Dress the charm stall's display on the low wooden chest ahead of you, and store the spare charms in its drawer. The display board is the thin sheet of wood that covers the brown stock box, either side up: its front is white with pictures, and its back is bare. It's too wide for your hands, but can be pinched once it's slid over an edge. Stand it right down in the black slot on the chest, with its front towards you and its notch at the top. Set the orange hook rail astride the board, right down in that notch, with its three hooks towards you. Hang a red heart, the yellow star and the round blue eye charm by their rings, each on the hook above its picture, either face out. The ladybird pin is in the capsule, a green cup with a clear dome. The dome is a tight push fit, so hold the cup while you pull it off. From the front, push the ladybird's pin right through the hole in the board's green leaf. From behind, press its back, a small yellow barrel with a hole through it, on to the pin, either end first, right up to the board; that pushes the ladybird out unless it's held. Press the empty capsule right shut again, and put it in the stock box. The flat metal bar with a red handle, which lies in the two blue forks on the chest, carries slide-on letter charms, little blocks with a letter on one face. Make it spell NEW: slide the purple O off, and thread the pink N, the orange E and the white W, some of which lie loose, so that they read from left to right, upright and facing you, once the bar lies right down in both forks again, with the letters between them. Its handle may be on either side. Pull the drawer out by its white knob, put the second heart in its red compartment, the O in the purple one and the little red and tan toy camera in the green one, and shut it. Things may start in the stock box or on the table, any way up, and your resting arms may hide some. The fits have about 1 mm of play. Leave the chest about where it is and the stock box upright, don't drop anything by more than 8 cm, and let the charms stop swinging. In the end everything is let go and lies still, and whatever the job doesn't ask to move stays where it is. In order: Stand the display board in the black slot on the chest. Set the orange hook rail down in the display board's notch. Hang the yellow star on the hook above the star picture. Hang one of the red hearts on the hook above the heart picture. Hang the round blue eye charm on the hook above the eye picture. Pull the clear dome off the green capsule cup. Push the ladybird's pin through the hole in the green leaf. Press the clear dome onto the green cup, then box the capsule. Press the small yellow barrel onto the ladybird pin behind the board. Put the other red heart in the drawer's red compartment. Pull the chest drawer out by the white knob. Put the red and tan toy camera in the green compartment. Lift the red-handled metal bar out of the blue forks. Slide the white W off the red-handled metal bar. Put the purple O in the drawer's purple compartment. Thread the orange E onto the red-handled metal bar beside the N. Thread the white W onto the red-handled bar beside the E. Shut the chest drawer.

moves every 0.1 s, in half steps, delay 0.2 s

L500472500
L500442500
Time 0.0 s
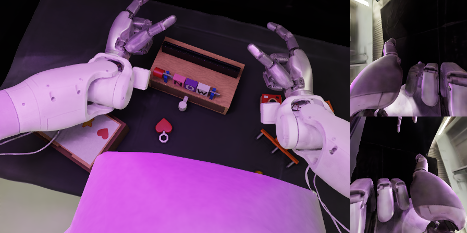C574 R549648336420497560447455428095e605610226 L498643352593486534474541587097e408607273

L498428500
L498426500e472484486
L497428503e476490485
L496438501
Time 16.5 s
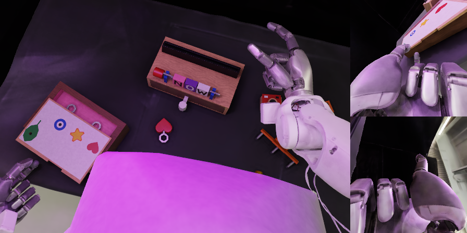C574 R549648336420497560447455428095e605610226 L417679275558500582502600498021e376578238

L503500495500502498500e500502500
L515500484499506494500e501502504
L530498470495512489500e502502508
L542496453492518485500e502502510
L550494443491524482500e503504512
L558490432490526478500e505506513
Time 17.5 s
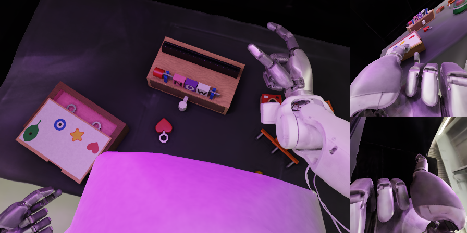C574 R549648336420497560447455428095e605610226 L435675254577490562526595483021e378580242

L540476435488518478500e504512507
L529482452492512483500e501512506
L518490471493508489500e501508504
L507496488497504495500e500502502
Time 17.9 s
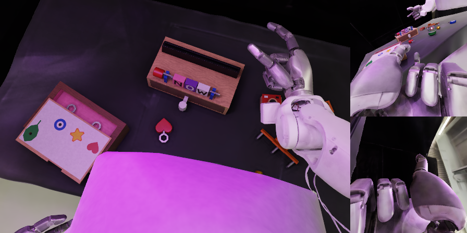C574 R549648336420497560447455428095e605610226 L443670241583482553537588472021e378582244

hold
hold
hold
hold
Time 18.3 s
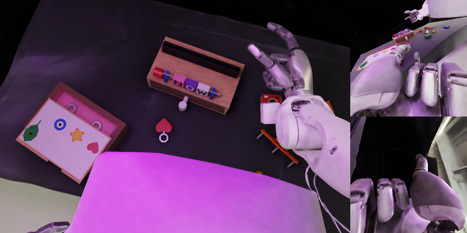C574 R549648336420497560447455428095e605610226 L445669239583480552540586469021e378583243

L501502504502498501500e499502494
L507508513505492503500e490506476
L510514524510486508500e484510450
L503520538514480513500e478510427
L490522552514476517500e480508410
L471522567516470523500e484504399
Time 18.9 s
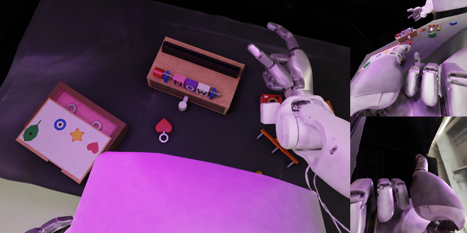C574 R549648336420497560447455428095e605610226 L446672243580481557537590477021e376584236

L437524563512464532500e489494389
L418516561510464535500e499488393
L405510550507466535500e507484404
L402504538504470532500e511480417
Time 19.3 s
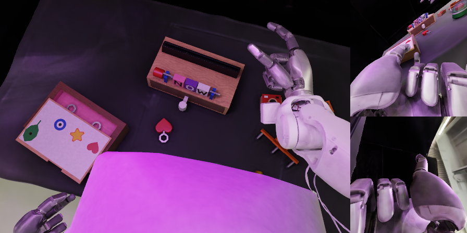C574 R549648336420497560447455428095e605610226 L438676257569488572522597495021e373584216

L415498525502476524500e512482437
L447498511501486514500e507488463
L480500503499496506500e503496487
L496500501
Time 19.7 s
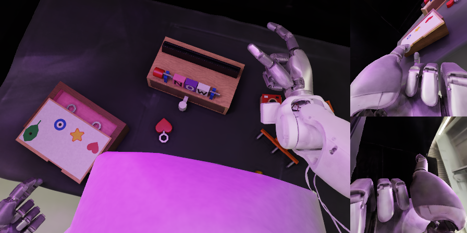C574 R549648336420497560447455428095e605610226 L419677264554499584501600500021e375581200

hold
hold
hold
L502502508
